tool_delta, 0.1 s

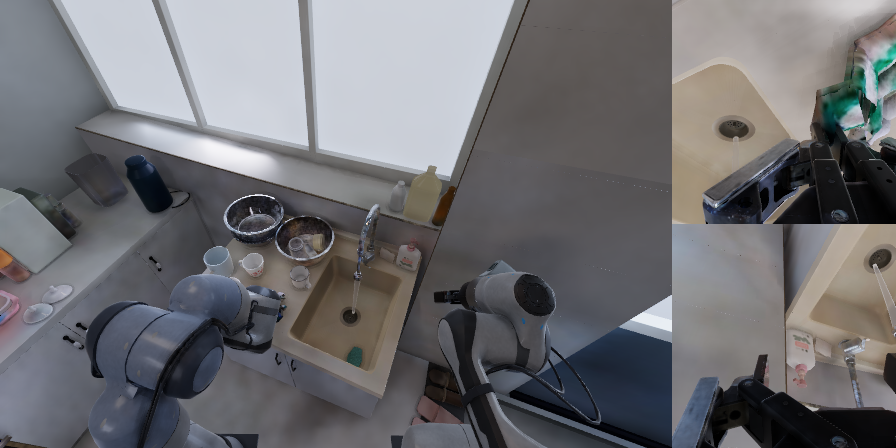R 338 744 415, 0 88 47, -100 0 0, 88. L -215 1056 543, 29 88 37, -68 -8 73, 9. Camera 1133, 0 73 68, 100 0 0

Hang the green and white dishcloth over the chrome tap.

L474515419499496503491
